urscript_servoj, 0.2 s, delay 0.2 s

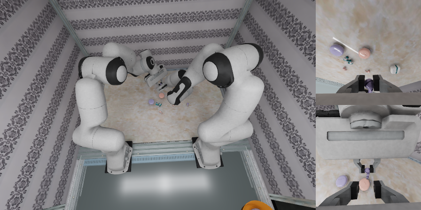R joints 3 15 22 -152 -14 200 42, 450 -46 170, 44 37 -82, 65 -76 0, 25. L joints -13 33 -14 -107 -28 121 -2, 487 -18 132, -44 -37 -82, 65 -76 0, 15. Camera -191 -2 981, 49 1 -87, -5 -100 -5
servoj([0.0579, 0.2600, 0.3775, -2.6447, -0.2481, 3.4861, 0.7334]) # right
rq_move(172) # right
servoj([-0.2277, 0.5814, -0.2372, -1.8724, -0.4956, 2.1055, -0.0355]) # left
rq_move(206) # left

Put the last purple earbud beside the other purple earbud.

servoj([0.0417, 0.2597, 0.3970, -2.6436, -0.2211, 3.4729, 0.7138]) # right
rq_move(169) # right
servoj([-0.2277, 0.5824, -0.2372, -1.8720, -0.4956, 2.1055, -0.0355]) # left
rq_move(219) # left
